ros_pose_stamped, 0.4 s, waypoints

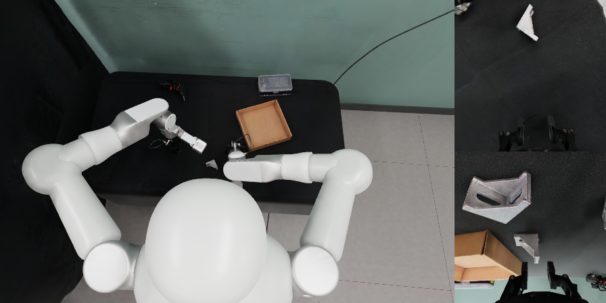R 467 -38 66, 58 7 -81, -12 99 -1, 27. L 455 181 101, 1 -11 -99, -90 43 -6, 33. Camera 38 -37 1153, 35 2 -94, 4 -100 -1
right_pose: {position: {x: 0.4673, y: -0.0376, z: 0.0657}, orientation: {x: -0.061, y: 0.950, z: 0.016, w: 0.305}}
right_gripper: {position: 0.0273}
left_pose: {position: {x: 0.4548, y: 0.1807, z: 0.1015}, orientation: {x: 0.532, y: -0.845, z: 0.050, w: 0.024}}
left_gripper: {position: 0.0330}

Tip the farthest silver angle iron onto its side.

right_pose: {position: {x: 0.4776, y: -0.0364, z: 0.0543}, orientation: {x: -0.064, y: 0.949, z: 0.022, w: 0.309}}
right_gripper: {position: 0.0277}
left_gripper: {position: 0.0337}
